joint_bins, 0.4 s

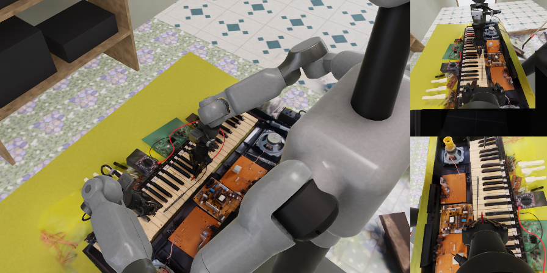R joints -5 64 -63 73 20 -35 -42, 449 7 52, -1 29 -96, 100 5 0, 7. L joints 36 -39 9 -83 1 9 69, 428 223 154, 2 -54 -84, -100 -3 0, 45. Camera -98 551 1224, 43 -47 -77, -74 -68 0

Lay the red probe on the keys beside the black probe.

131 129 123 127 133 129 131 0 128 128 128 128 128 128 128 128
